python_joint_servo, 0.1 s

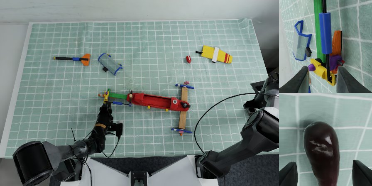R joints -39 109 -72 -18 56 -36, 244 -566 63, -14 -22 -97, 14 -97 20, 54. L joints -59 87 -17 -65 -47 115, 264 140 78, 85 -11 -51, -50 14 -86, 27. Camera 6 0 928, 36 -1 -93, -2 -100 0
right.servo_j([-0.679, 1.897, -1.249, -0.320, 0.983, -0.630])
right.gripper.move(0.054)
left.servo_j([-1.026, 1.526, -0.288, -1.128, -0.827, 2.012])
left.gripper.move(0.027)

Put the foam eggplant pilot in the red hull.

right.servo_j([-0.678, 1.898, -1.249, -0.322, 0.973, -0.618])
right.gripper.move(0.055)
